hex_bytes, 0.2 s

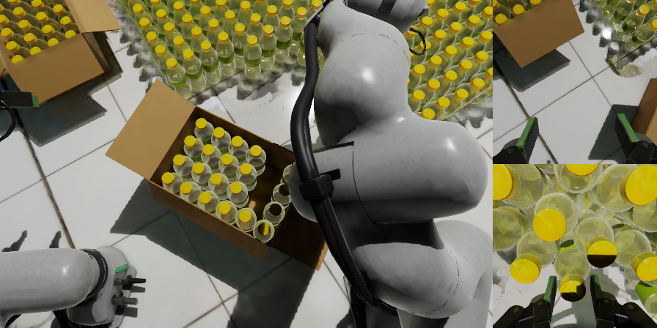R 297 761 522, 0 100 -2, 88 -1 -48, 45. L -486 555 297, 3 90 44, 100 -4 1, 90. Camera 925, -3 96 28, 100 3 0

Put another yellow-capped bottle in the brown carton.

801801804800800800810800800800800800800018
